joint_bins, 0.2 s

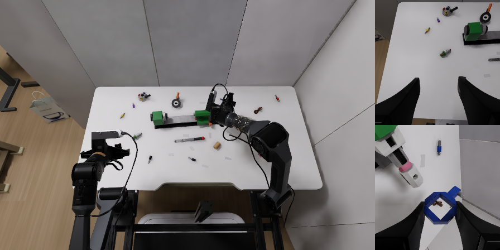R joints 37 116 -72 -63 53 11, 425 -180 124, 59 -42 -70, 68 -22 70, 42. L joints 3 31 -35 0 57 -1, 168 317 260, 64 4 -76, 6 -100 -1, 53. Camera -126 32 1012, 46 0 -89, 0 -100 0

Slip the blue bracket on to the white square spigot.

127 140 137 102 125 133 0 131 127 128 126 128 130 144
